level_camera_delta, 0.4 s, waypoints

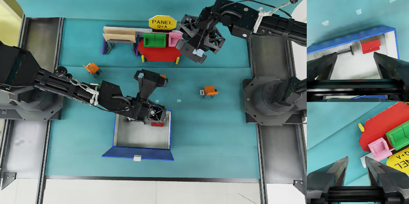R 142 677 364, -13 99 7, -85 -15 50, 27. L -21 734 141, 15 97 19, 95 -8 -30, 60. Camera 869, 0 97 22, 100 0 0

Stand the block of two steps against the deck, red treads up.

R570462407484562527501 L535548464505475495501
